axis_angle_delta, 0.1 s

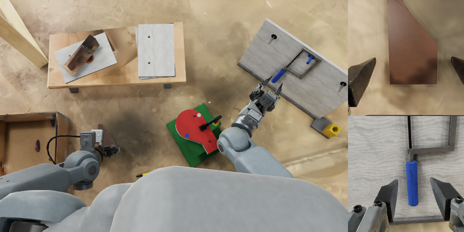R 477 -284 131, 82 -51 -26, -53 -85 -2, 42. L 196 312 26, 31 4 -95, 11 -99 0, 90. Camera 103 41 1190, 20 2 -98, 11 -99 0

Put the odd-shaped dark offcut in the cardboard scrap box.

right position: 0.0 0.0 0.0; rotation: 0.45 0.89 -0.04 0.1; gripper: 4.3
left position: 0.1 0.0 -1.2; rotation: -0.01 0.69 0.72 0.8; gripper: 9.1
